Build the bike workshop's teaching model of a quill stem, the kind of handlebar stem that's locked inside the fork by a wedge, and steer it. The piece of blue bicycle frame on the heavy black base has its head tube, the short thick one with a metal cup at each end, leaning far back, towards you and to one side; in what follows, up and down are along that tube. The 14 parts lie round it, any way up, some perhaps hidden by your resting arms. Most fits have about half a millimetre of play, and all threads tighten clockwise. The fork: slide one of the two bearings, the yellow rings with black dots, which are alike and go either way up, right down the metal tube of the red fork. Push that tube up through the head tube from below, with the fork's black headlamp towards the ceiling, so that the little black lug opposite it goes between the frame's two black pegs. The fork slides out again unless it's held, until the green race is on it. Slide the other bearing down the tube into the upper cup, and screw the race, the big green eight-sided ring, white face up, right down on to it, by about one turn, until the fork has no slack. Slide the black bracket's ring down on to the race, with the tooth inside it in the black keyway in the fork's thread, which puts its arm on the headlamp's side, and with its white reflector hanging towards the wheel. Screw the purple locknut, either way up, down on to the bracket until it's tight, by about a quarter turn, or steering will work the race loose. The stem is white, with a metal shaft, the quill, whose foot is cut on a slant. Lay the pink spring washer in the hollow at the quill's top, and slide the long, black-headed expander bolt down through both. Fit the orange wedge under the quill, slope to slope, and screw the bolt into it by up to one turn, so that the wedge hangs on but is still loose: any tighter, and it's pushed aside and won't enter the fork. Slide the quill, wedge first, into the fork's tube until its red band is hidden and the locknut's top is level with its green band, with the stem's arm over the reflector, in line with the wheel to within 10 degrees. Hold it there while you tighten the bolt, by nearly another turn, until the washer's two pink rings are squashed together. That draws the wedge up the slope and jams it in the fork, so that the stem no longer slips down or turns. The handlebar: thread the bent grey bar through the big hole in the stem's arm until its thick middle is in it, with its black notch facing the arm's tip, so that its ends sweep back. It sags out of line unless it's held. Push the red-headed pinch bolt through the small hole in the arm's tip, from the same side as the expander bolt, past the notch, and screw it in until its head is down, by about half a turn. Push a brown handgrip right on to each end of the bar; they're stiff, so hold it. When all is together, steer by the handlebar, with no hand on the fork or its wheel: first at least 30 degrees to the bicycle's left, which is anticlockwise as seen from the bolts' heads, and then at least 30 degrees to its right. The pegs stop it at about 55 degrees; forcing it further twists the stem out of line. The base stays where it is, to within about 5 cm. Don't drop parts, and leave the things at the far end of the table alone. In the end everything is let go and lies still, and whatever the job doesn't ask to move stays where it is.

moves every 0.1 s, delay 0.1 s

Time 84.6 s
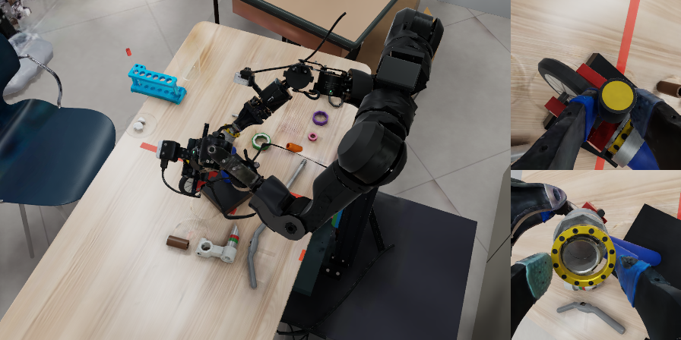C556 R485758451425554463513567573046e577744471 L460769435464583543517460590022e521737381

R500500500
hold
L500500500
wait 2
R501499500
R503497501 L500501500
R506494502
R508492502 L499502499
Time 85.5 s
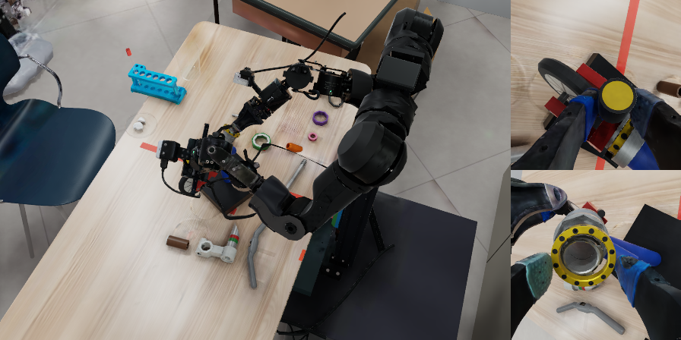C556 R486757451425554463512567573046e577744471 L460768435465582545518459590022e521737381

R505495501 L499502498
R501499500 L499502498
R500501499 L499502498
R499502498 L499502498
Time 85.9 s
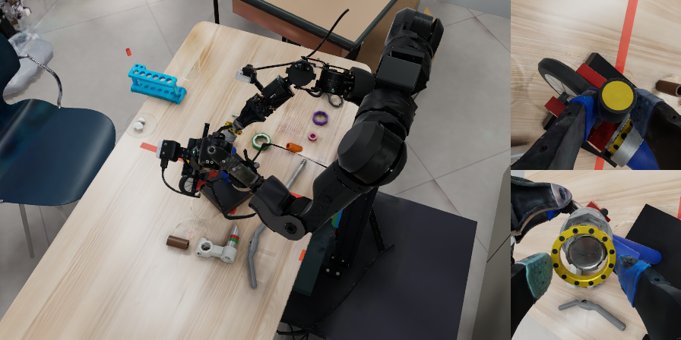C556 R487756451425554463512567573046e578743471 L460768435465582545518459590022e521737381

R499502498 L500501498
R499502498
R499501498 L500501499
L500500499
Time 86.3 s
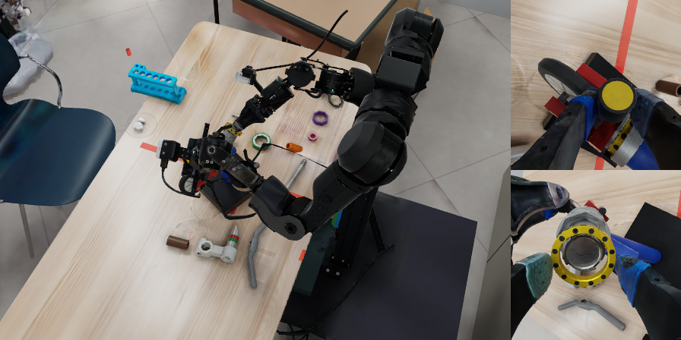C556 R487757451425555463513567573046e578743471 L460768435465582545518459590022e521737381

L501500500
L501499500
hold
L501499501
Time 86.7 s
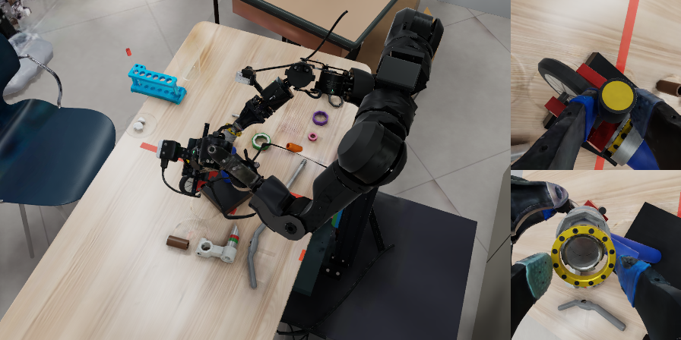C556 R487757451425555463513567573046e578744471 L460768435465583544518460590022e521737381

L502499502
L501499502
L502499502
L502498502
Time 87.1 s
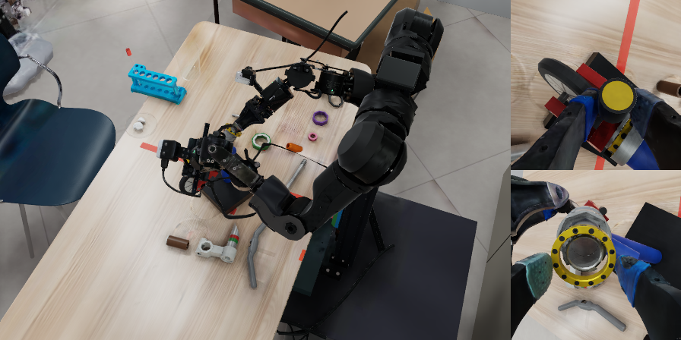C556 R487757451425555463513567573046e578744471 L460768435464583543518460590022e521737381

R501499499 L502498502
R501499498 L501498502
R501499498 L501498502
L501498502
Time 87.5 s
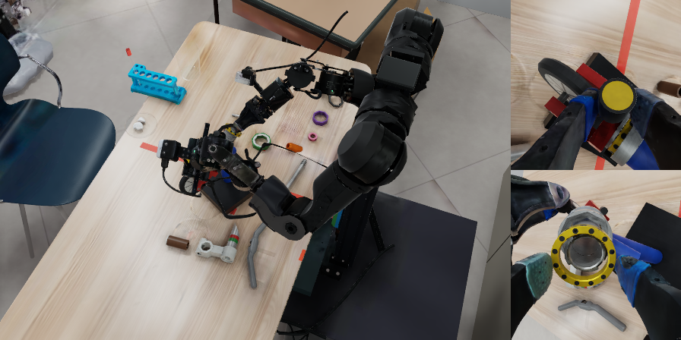C556 R486756450425554463512567573046e578744471 L460768435464583543517460590022e521737381

L501498502
L501498502
L501499502
hold
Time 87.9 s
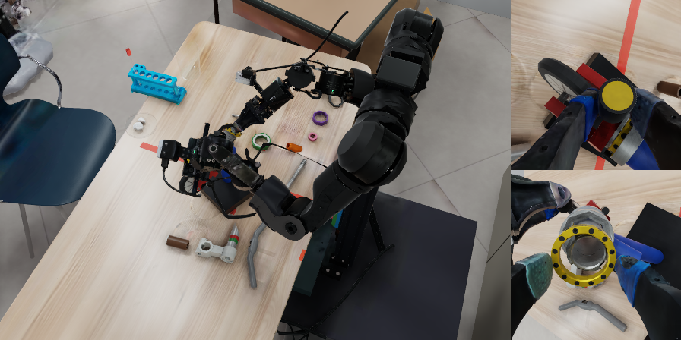C556 R487756450425554463513567573046e578744471 L460768435464583543517461590022e521737381

L500499501
R499501499 L500500501
R498503499 L499500501
R497504498 L499501500
R497505499
R497504498
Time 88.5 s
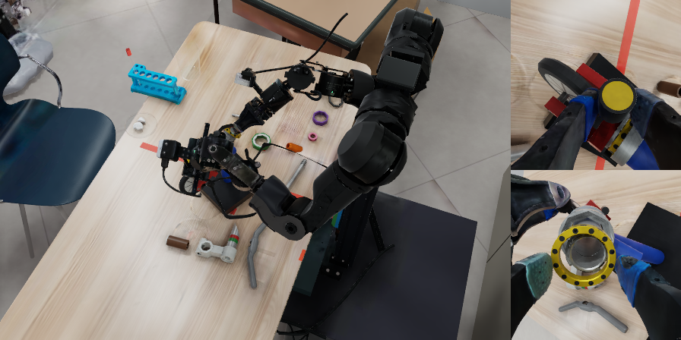C556 R486757450424554463513567573046e578744470 L460768435464583543518460590022e521737381

R497505497
R500500500500500500490
R500500500 L499501500
hold
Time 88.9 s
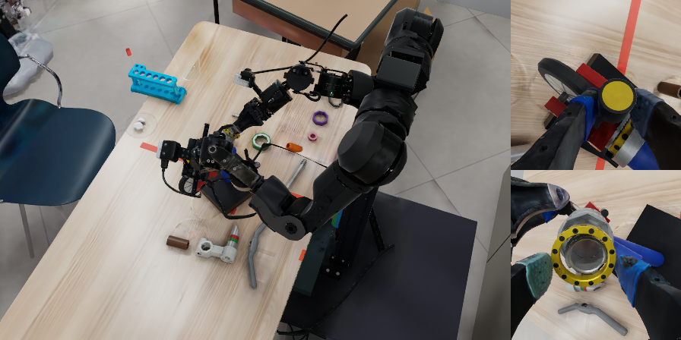C556 R486757450424554464513567573046e577744470 L460768435464583543518460590022e521737381

hold
hold
R501499501
R503499502499499499490
R505498504
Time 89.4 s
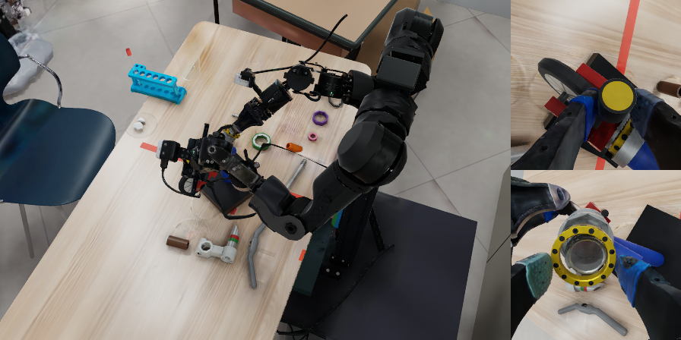C556 R486757450424554463513568573046e577744470 L460768435465583544518460590022e521737381

R506497505
R505496507
R504498506
R501500503 L500501499
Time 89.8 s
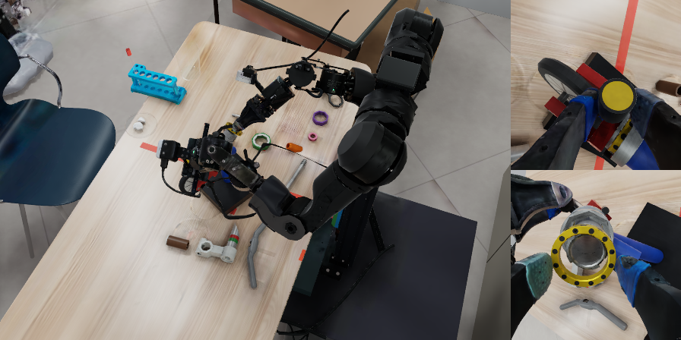C556 R487756451424554462512568572046e578743471 L460768435465582544518459590022e521737381

R500502501 L500500499
R499503500 L501500499
R499503500
R498503500 L501499500
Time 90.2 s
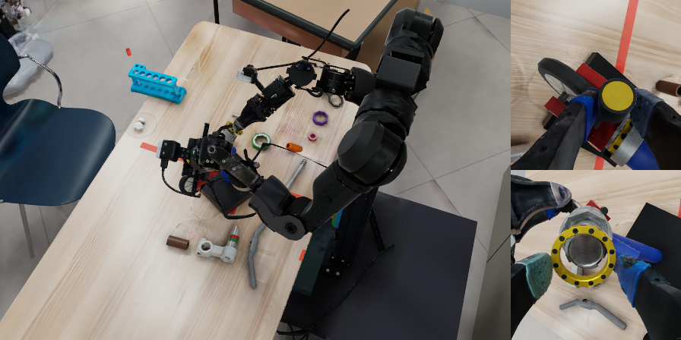C556 R487756451425554462512568572046e578743471 L460768435465583544518460590022e521737381

R498502499
R499502499
L501499501
hold
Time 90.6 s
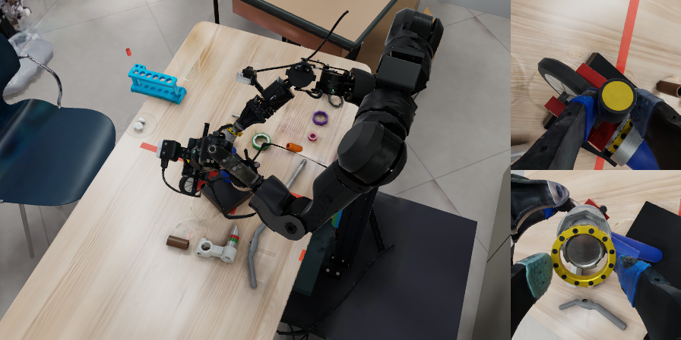C556 R487757451425554462513568572046e578744471 L460768435464583544518460590022e521737381

hold
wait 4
R498501499
R497502498 L500500501
R497502497
